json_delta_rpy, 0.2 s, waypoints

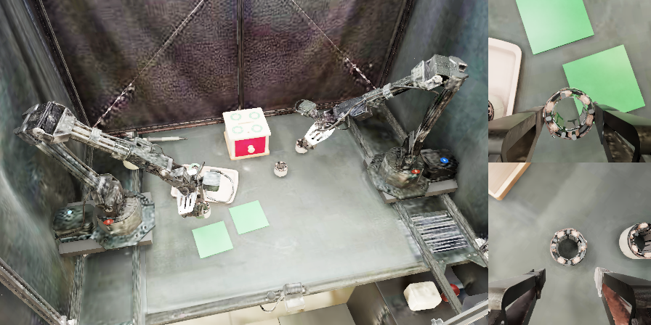R 188 -208 64, 35 23 -91, 58 -82 2, 52. L -45 217 86, -6 -37 -93, -98 18 0, 46. Camera -703 218 1040, 65 -13 -75, -20 -98 0

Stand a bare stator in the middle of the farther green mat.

{"right": {"position": {"x": 0.0, "y": -0.1, "z": 0.1}, "grip": 1.00}, "left": {"position": {"x": -35.5, "y": -10.8, "z": -11.7}, "rotation": {"roll": 0.0, "pitch": 0.0, "yaw": -7.2}, "grip": 0.61}}
